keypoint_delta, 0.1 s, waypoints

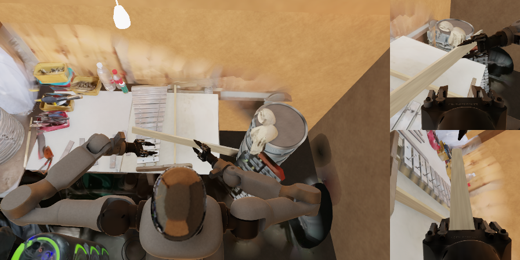R 18 1221 561, -67 20 72, 18 -89 41, 48. L -191 1148 498, 75 62 23, 37 -11 -92, 50. Camera 1385, 2 88 47, 100 -2 0

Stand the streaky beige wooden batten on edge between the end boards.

R498487499496461505475537466 L509498504497501508499499499
